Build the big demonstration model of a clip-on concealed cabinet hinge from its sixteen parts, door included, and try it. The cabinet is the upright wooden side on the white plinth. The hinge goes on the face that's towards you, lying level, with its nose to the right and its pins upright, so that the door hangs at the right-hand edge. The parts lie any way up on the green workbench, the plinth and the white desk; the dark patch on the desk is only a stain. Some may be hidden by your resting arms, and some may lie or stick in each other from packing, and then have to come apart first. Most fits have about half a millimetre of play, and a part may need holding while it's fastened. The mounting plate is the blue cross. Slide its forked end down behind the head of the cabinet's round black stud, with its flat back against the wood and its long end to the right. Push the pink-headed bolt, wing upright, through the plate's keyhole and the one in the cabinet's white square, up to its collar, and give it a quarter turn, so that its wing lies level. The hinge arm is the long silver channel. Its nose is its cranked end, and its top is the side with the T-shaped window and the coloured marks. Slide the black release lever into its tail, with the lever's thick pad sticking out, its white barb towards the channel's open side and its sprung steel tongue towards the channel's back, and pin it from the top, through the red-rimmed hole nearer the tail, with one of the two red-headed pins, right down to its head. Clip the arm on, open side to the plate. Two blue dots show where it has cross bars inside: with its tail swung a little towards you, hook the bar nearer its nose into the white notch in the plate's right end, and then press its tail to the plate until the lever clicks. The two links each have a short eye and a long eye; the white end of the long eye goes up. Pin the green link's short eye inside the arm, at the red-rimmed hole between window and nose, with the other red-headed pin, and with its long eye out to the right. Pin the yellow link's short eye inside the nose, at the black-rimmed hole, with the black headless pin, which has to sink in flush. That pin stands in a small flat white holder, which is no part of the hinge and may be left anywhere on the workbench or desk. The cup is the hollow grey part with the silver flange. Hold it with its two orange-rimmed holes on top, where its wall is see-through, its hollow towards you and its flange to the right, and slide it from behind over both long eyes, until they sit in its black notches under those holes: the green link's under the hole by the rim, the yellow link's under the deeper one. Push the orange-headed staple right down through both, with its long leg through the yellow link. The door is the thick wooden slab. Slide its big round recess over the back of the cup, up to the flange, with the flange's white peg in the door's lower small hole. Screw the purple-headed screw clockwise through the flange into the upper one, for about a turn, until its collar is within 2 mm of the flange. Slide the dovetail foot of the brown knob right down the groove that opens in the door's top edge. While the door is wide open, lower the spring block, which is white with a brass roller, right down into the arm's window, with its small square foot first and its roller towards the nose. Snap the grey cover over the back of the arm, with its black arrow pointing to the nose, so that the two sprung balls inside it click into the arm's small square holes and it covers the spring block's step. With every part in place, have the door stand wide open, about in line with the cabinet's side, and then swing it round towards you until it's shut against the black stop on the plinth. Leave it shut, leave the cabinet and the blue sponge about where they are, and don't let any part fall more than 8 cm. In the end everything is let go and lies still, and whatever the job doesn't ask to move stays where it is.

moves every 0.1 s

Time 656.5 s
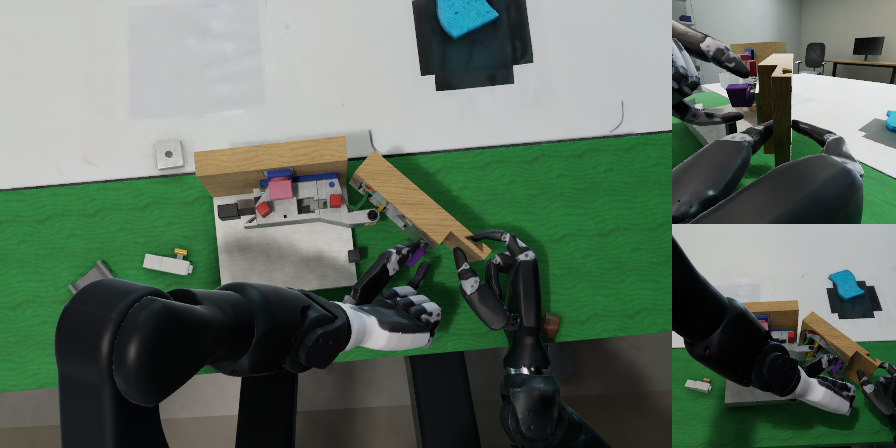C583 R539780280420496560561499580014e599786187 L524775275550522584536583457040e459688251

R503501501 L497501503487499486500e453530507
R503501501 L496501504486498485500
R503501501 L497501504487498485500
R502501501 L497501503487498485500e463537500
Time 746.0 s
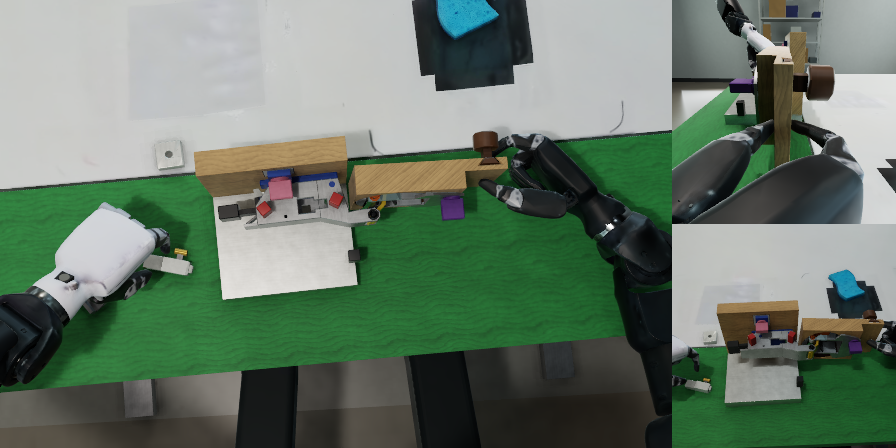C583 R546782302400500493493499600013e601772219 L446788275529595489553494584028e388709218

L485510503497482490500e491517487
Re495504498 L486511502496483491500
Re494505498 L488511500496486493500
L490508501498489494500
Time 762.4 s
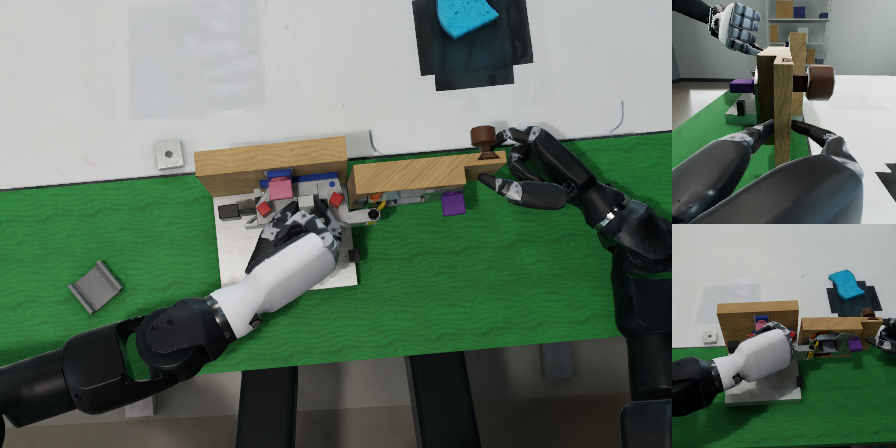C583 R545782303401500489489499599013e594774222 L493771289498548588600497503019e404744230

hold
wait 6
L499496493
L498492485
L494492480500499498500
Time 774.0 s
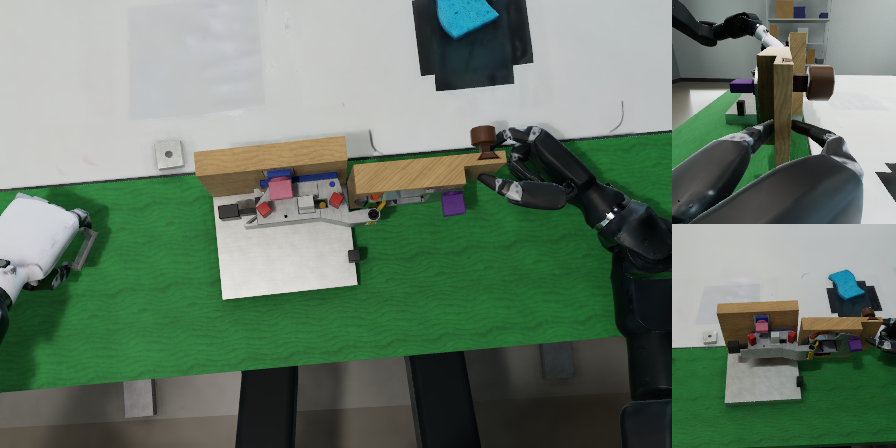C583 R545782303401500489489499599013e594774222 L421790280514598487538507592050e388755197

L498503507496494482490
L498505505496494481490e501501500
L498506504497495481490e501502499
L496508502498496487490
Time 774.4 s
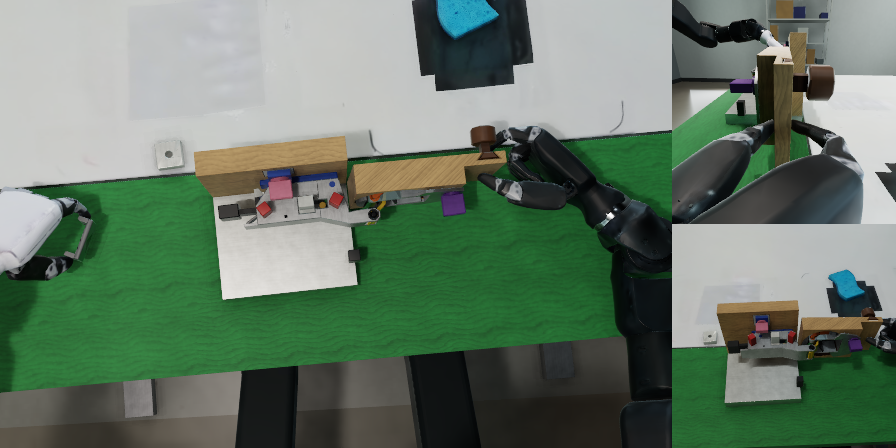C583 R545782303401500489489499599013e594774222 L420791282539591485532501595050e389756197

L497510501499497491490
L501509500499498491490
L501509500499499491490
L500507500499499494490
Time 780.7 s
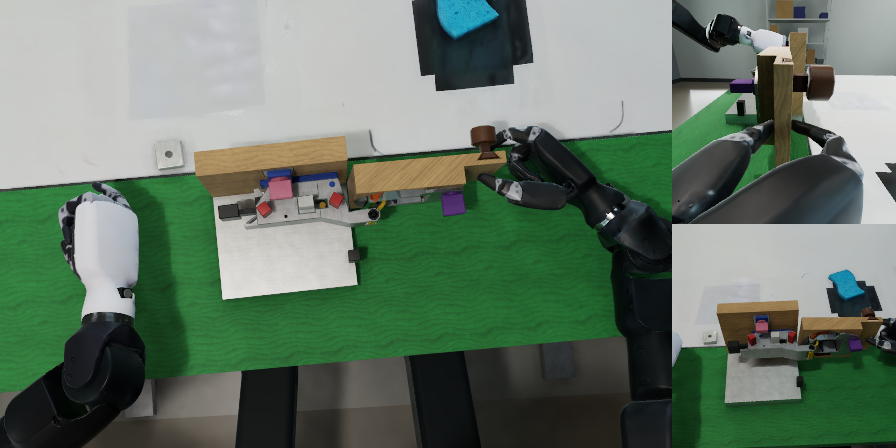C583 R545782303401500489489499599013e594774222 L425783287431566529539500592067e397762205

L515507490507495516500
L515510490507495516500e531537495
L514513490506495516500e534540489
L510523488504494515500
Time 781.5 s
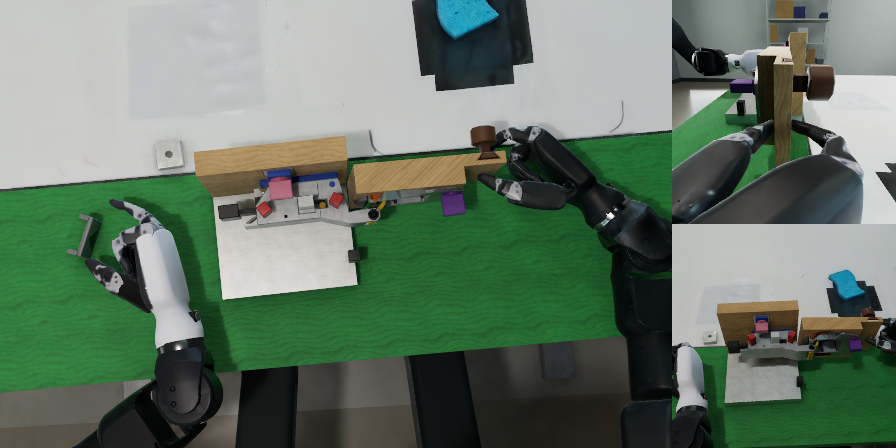C583 R545782303401500489489499599013e594774222 L430789282409530529529497596067e414781200

L497515496499499505500
L498511497499499506500
L499509498500500506500e509510490
L499510498500500505500e510510489
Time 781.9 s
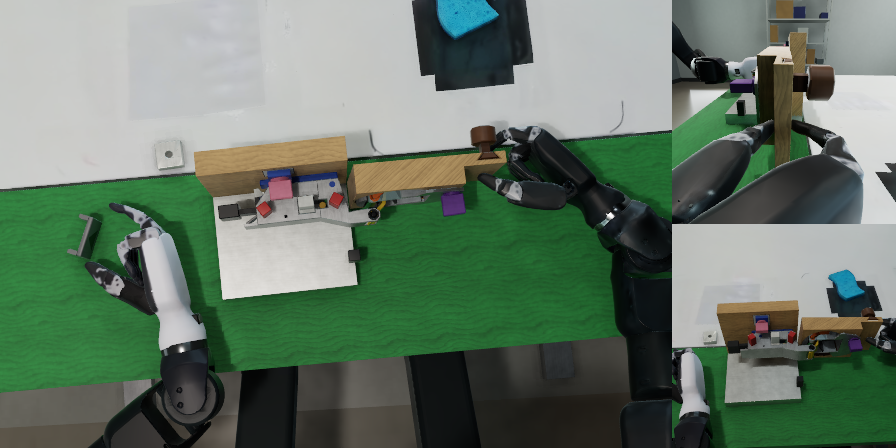C583 R545782303401500489489499599013e594774222 L430792282407522529529499596067e416784197

L497512497499499504500
L498508498500499503500
L499503499
hold
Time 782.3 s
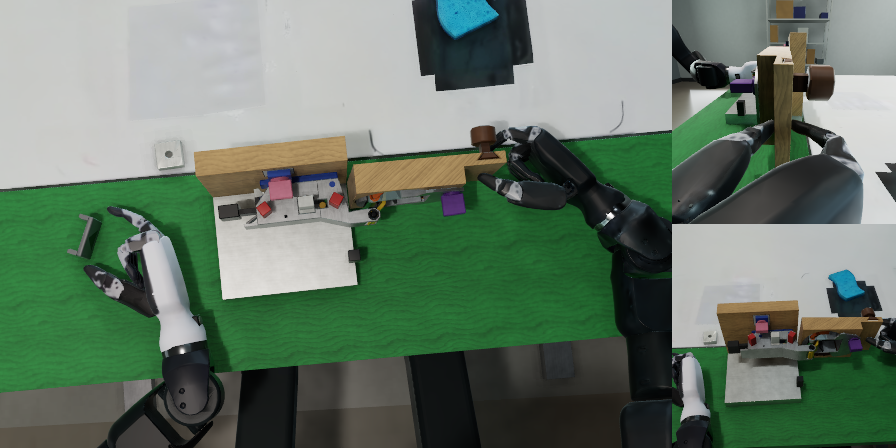C583 R545782303401500489489499599013e594774222 L429795281406519528528500596067e417785195

hold
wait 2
L498502501
L494503502
L491503502
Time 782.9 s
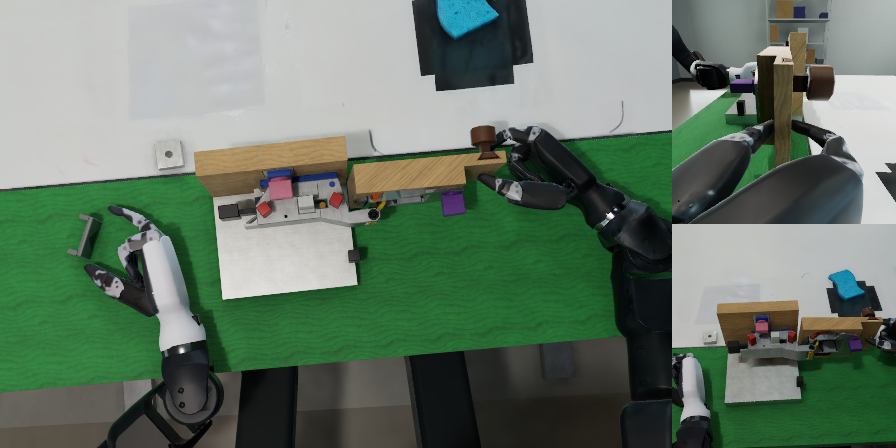C583 R545782303401500489489499599013e594774222 L428796281406519529529499596067e417785195

L491503502
L493503501
L493503501
L493503502
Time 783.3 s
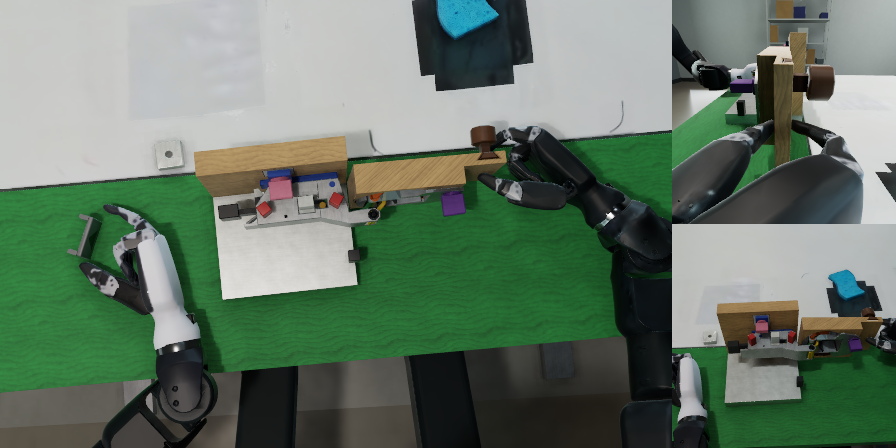C583 R545782303401500489489499599013e594774222 L426797282406519529529500596067e416785194

L492502501
L492502501
L492503502
L493503502
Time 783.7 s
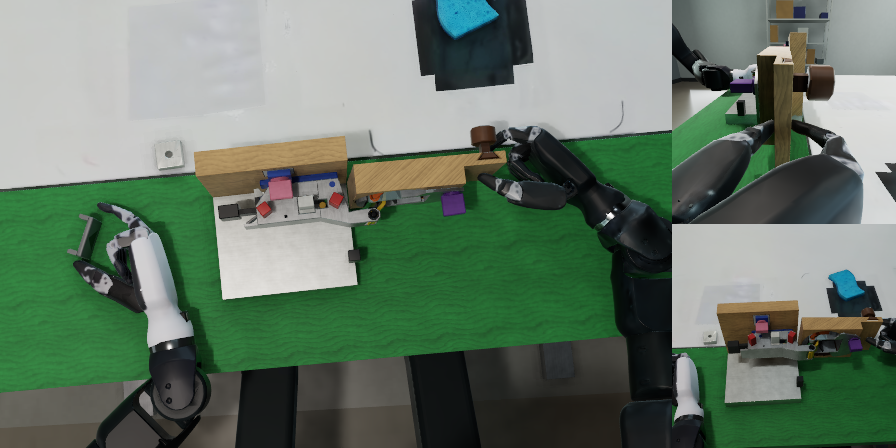C583 R545782303401500489489499599013e594774222 L424798283406519529529500596067e415784194

L495501501
L497500500
L498500500
hold
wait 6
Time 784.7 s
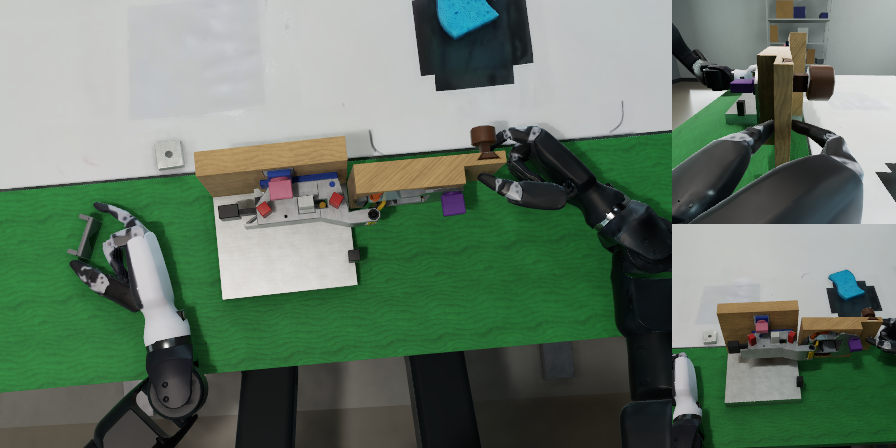C583 R545782303401500489489499599013e594774222 L423798283406519528529500596067e415784194

L499499499500500500496
L498499499
L498499499
hold
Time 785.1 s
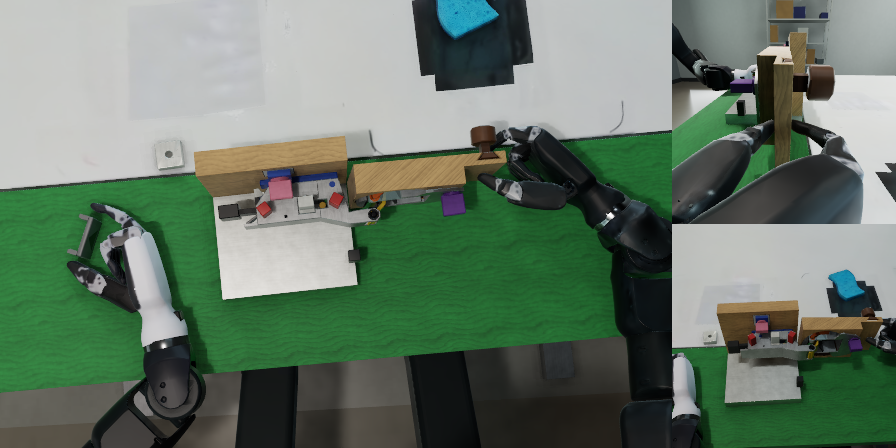C583 R545782303401500489489499599013e594774222 L422798283406519528528500596067e414784194

hold
hold
L501500499500500500460
L500500499500500500460
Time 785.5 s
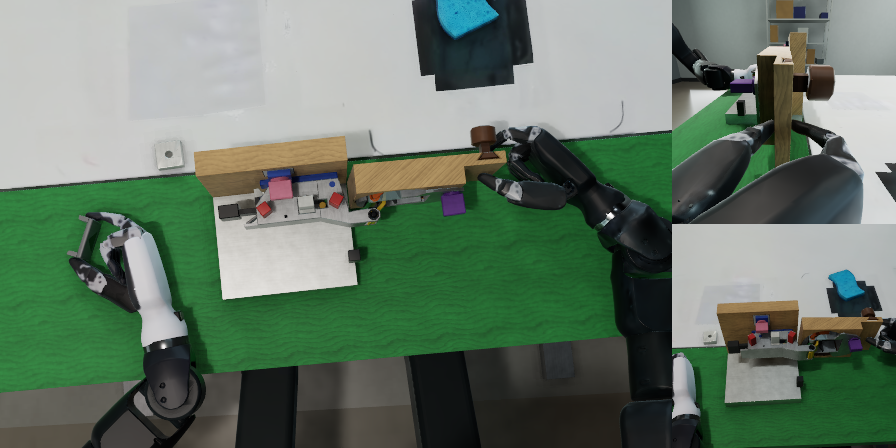C583 R545782303401500489489499599013e594774222 L423798282406519528529500596050e414784194

L500500500500500500460
L500500500500500500460
L500500500500500500460
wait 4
L500489500499501500490
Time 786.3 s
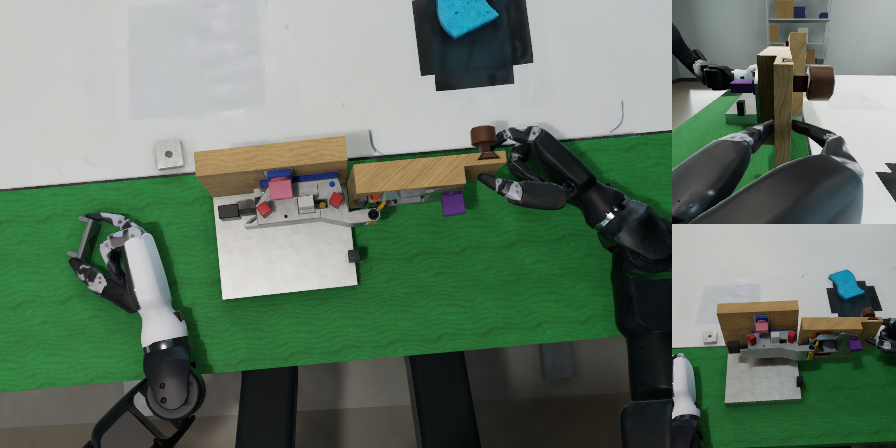C583 R545782303401500489489499599013e594774222 L423798282406519528529501596050e413783194

L500479500498502500490
L500478500494508500490
L499483501490512500490
L499487498488514501490
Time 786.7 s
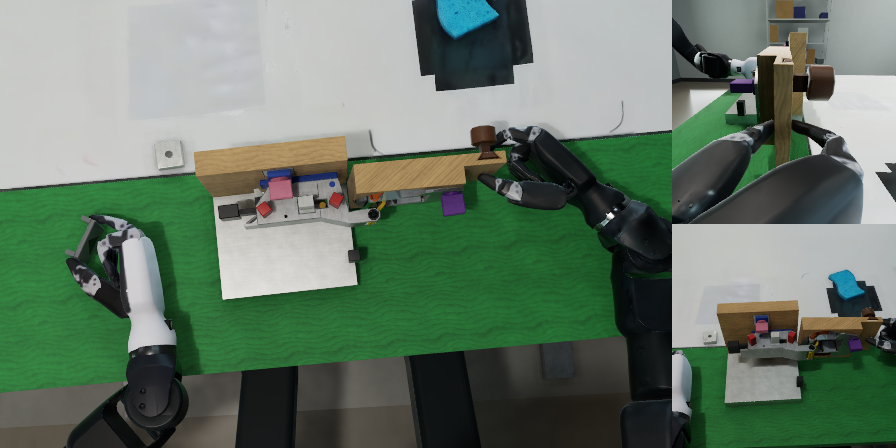C583 R545782303401500489489499599013e594774222 L423794281410525536540512591050e406778194

L501487497488514501490
L505486494488513501490
L506485493487513501490e471462513
L511485492487513501490e473458519
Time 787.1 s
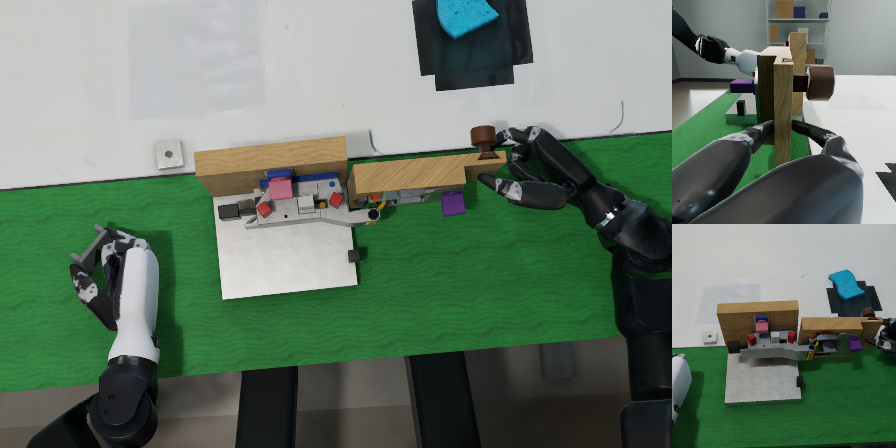C583 R545782303401500489489499599013e594774222 L427792278419536546556529577050e396767196

L512482493487513503490
L517481493487513503490
L521480493488513502490
L527479495489513503490e495463533
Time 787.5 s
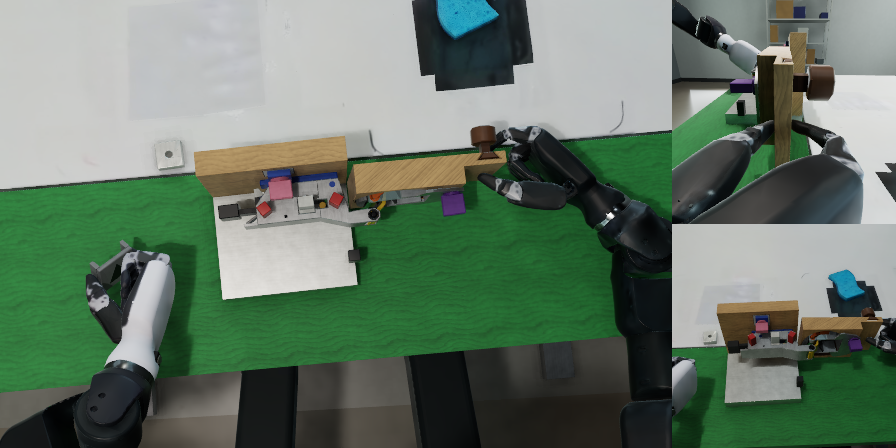C583 R545782303401500489489499599013e594774222 L433789273426545550567543561050e391757202

L531478497490514503490e499459541
L520480503496509503490
L521478506498509504490
L528483501494511505490e511470536
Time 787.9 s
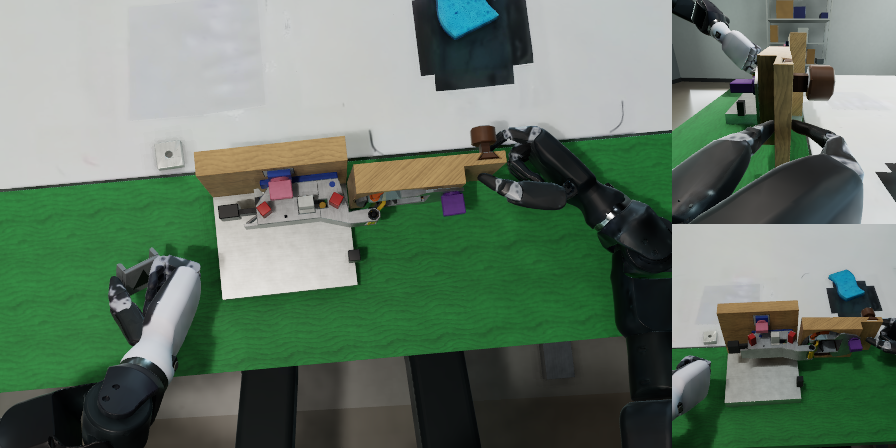C583 R545782303401500489489499599013e594774222 L443784271432550554573553542050e392744214

L528484502496511504490
L530480506499512506490
L534483504497513508490
L530486504498512507490
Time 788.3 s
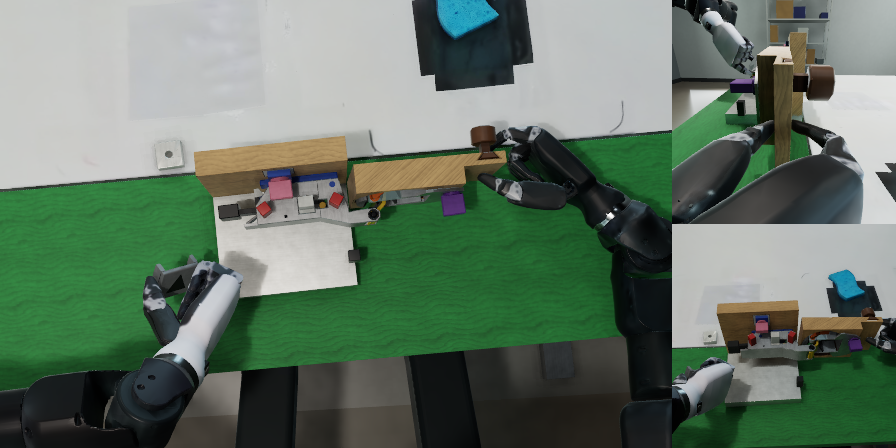C583 R545782303401500489489499599013e594774222 L455780270438550560575561527050e398734227

L531484507500513508490e527466536
L534486505498514511490e535460540
L537485507499516514490
L537483510501516515490
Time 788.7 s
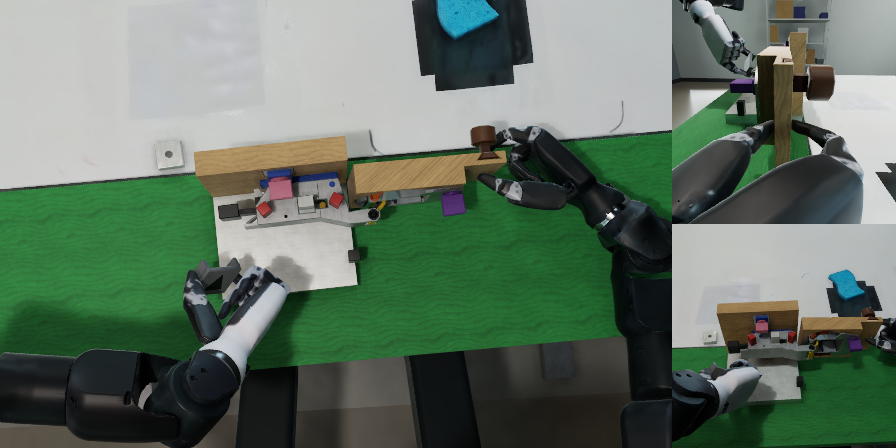C583 R545782303401500489489499599013e594774222 L467777270443545568568572510050e410722240

L532488509502515516490
L530490509503514517490
L527493508503513518490
L525494508504514518490e557461519
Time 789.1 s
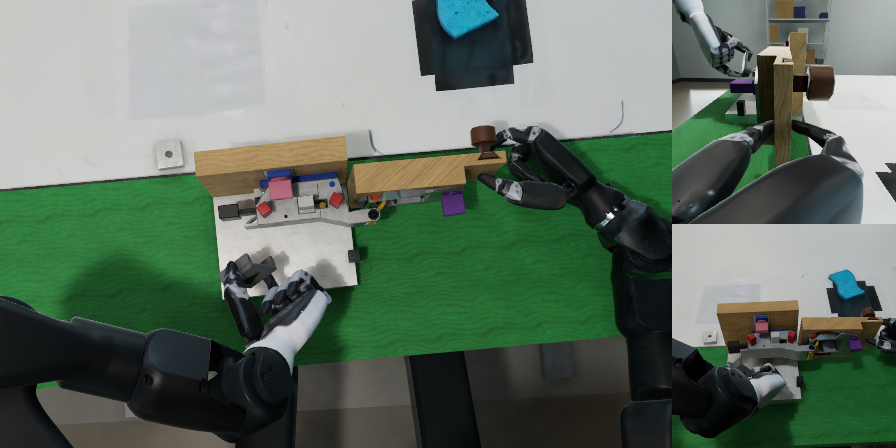C583 R545782303401500489489499599013e594774222 L477776271447533578552585500050e429710250

L522496508505513518490
L521496509505513518490
L520499508504512518490e559471506
L518501508505512518490
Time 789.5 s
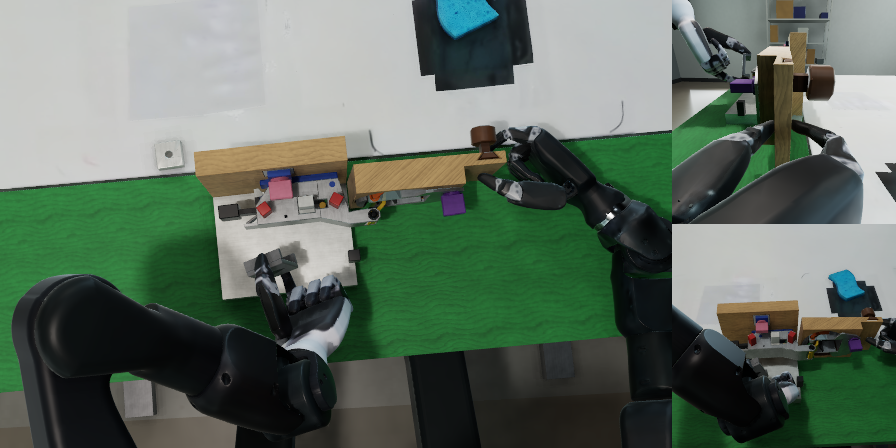C583 R545782303401500489489499599013e594774222 L483777273454518587531595497050e449701254

L517501509506512518490
L516503508505512518490e560483495
L511501506504508512490e547483494
L510499507504507510490
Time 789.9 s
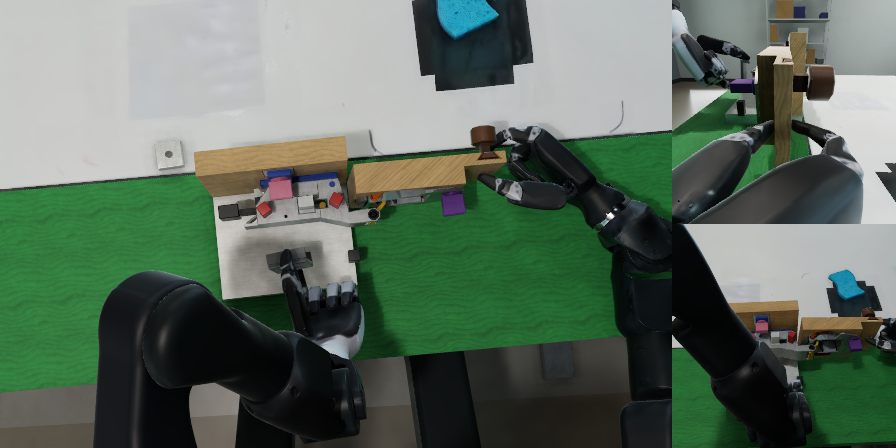C583 R545782303401500489489499599013e594774222 L488779275463507593513599498050e468696253

L508501507504507510490
L508502507504507510490e535495492
L508502504502506507490e535492490
L506498508503504505490
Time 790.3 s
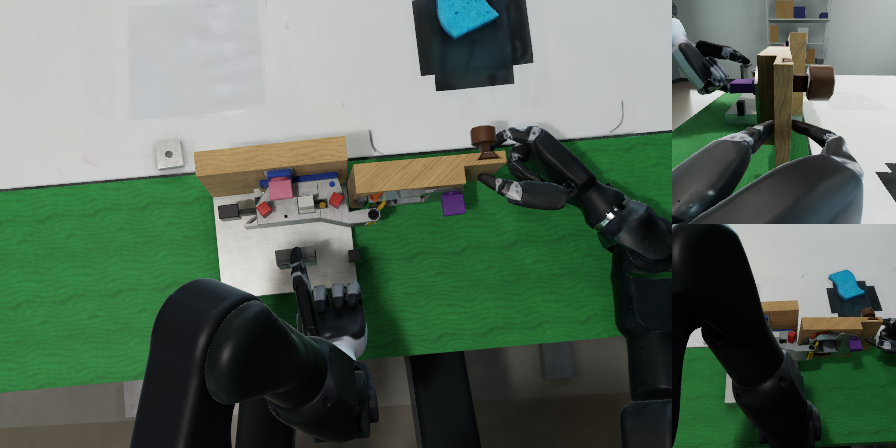C583 R545782303401500489489499599013e594774222 L490781276469502595502600499050e478694251

L503496511503503503490
L501498511502502502490e516491493
L500498509e520489491
L502495508503501501490
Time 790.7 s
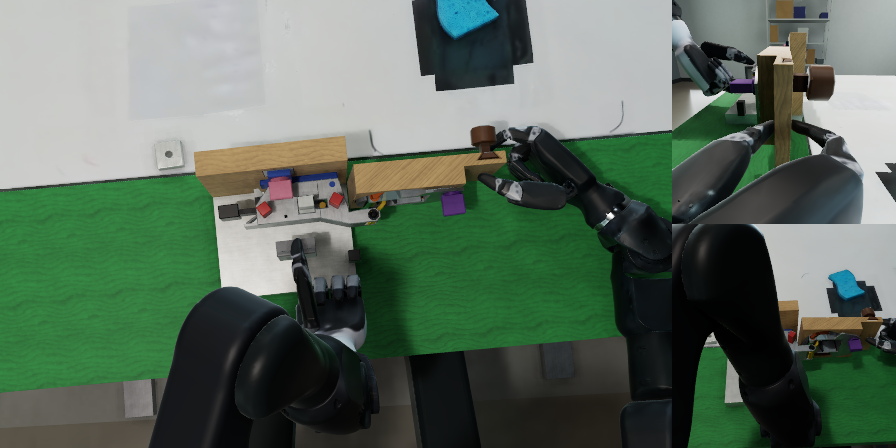C583 R545782303401500489489499599013e594774222 L490781278470501595500600499050e483692249

L502495505503501501490
L501497503
L501498503
L500498503
L500498503
L500498502
L501498502
L501498502
L501498502
L500498502
L500498502
L501498502
L501498502
L500498503
L500498503
L500498503
L500498502
L500498502
L501498502
L501498502
L501498502
L501498502
L501498502
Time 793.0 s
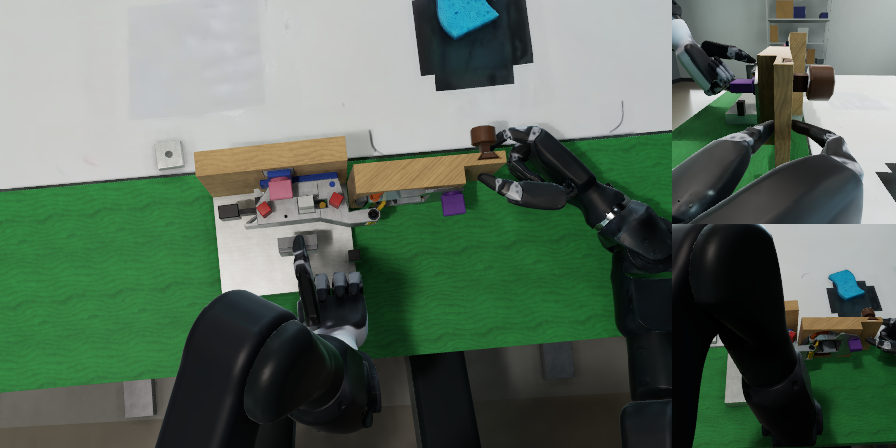C583 R545782303401500489489499599013e594774222 L491780279471499596500600501050e484691248

L500499501
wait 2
L499500503
L498500506500501500490
L498500505
L497501505e509495495
